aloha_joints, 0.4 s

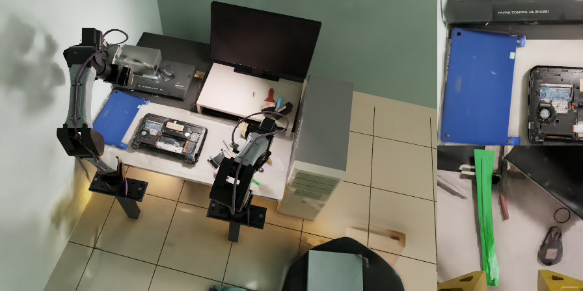R joints -12 66 38 -60 -3 -74, 167 -256 62, 7 5 -100, 88 -47 4, 29. L joints 13 77 97 -83 6 11, 275 276 306, 47 -1 -88, 1 -100 1, 94. Camera -473 -274 1284, 49 12 -86, 23 -97 0
[0.226, 1.340, 1.699, -1.450, 0.112, 0.193, 1.00, -0.208, 1.144, 0.671, -1.043, -0.058, -1.290, 0.31]

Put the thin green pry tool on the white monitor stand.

[0.226, 1.340, 1.699, -1.450, 0.112, 0.193, 1.00, -0.220, 1.137, 0.605, -1.025, -0.067, -1.295, 0.30]
